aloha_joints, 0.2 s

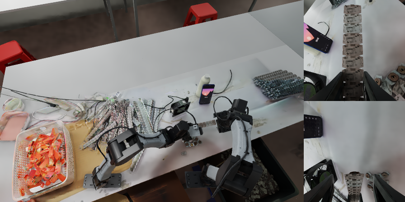R joints -24 76 59 -53 -13 54, 278 -360 147, 39 7 -92, -89 -23 -40, 58. L joints -64 122 73 21 -4 28, 267 -238 96, 45 -77 -46, -87 -24 -44, 30. Camera -88 4 974, 53 0 -85, -1 -100 -1
[-1.114, 2.129, 1.277, 0.372, -0.063, 0.483, 0.30, -0.421, 1.318, 1.027, -0.932, -0.223, 0.944, 0.59]

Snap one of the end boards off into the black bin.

[-1.114, 2.129, 1.277, 0.372, -0.063, 0.482, 0.00, -0.395, 1.304, 1.002, -0.912, -0.212, 0.974, 0.58]
